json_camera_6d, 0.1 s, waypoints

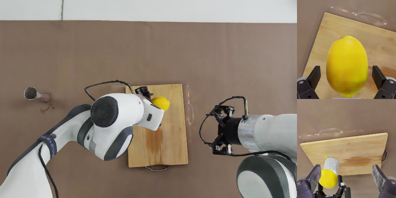R 196 100 680, -39 9 92, -10 99 -13, 88. L 25 28 773, 36 0 93, 34 93 -13, 88. Camera 856, 2 -14 -99
{"right": {"position": [0.196, 0.100, 0.680], "rotation": [0.917, 0.139, 0.374, -0.095, 0.986, -0.134], "gripper": 0.088}, "left": {"position": [0.025, 0.028, 0.773], "rotation": [0.868, -0.365, -0.335, 0.341, 0.931, -0.131], "gripper": 0.088}}

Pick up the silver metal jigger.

{"right": {"position": [0.196, 0.101, 0.680], "rotation": [0.917, 0.141, 0.372, -0.094, 0.985, -0.142], "gripper": 0.088}, "left": {"position": [0.027, 0.028, 0.769], "rotation": [0.865, -0.365, -0.344, 0.343, 0.931, -0.125], "gripper": 0.088}}
